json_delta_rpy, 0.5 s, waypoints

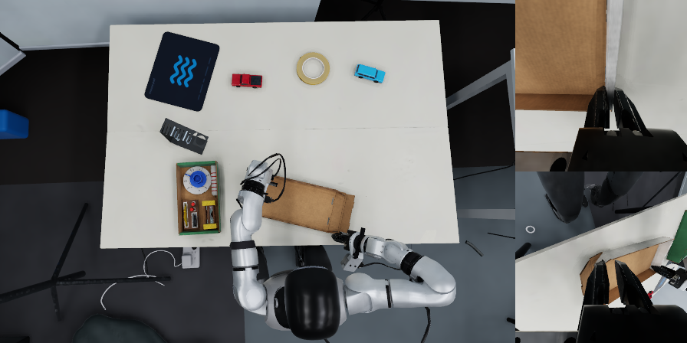R 129 -138 58, 14 48 -87, 23 84 50, 13. L 329 91 19, 0 -3 -100, 27 96 -3, 9. Camera 224 109 1222, 11 0 -99, -4 -100 0

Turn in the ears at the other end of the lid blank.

{"right": {"position": {"x": -0.1, "y": -0.7, "z": -0.5}, "rotation": {"roll": 0.0, "pitch": 0.1, "yaw": -0.2}, "grip": 0.16}, "left": {"position": {"x": 2.1, "y": 6.5, "z": 1.0}, "rotation": {"roll": 1.1, "pitch": -0.5, "yaw": 0.5}, "grip": 0.00}}
